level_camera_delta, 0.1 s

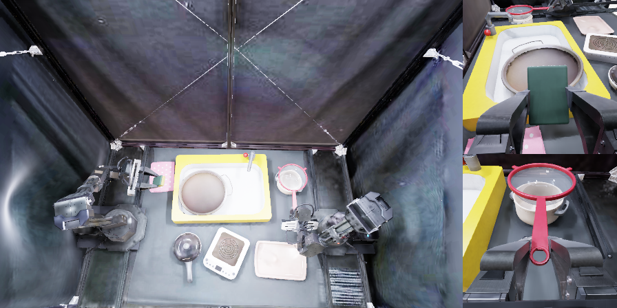R 306 1162 307, 2 48 88, 100 -3 -1, 15. L -297 1073 399, 97 26 -4, -5 4 -100, 34. Camera 1241, 2 90 44, 100 -2 0

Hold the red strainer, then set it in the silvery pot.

R503507502501500499485 L500500500500500500466
